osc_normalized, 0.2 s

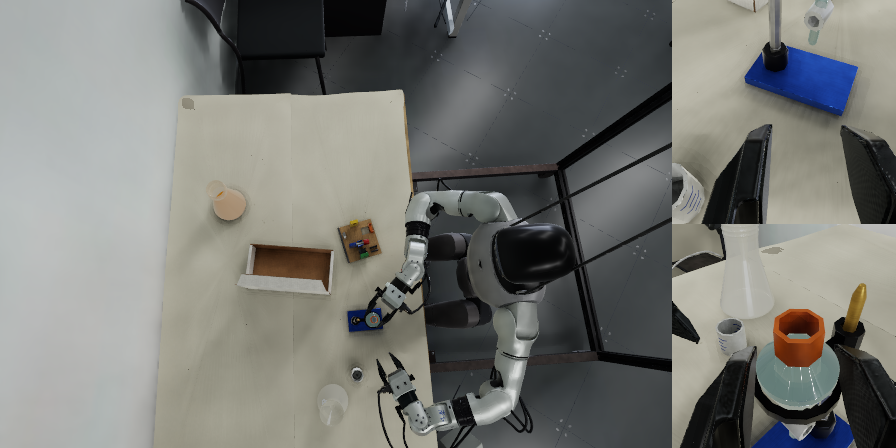R 319 100 133, 69 69 -22, 70 -71 0, 38. L 295 209 83, 30 -83 -47, -94 -35 2, 33. Camera 417 89 1143, -2 -25 -97, -100 10 0

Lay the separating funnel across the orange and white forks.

[0.014, -0.096, 0.003, -0.002, 0.006, 0.051, 0.34, 0.000, 0.000, 0.000, 0.000, 0.000, 0.000, 0.19]
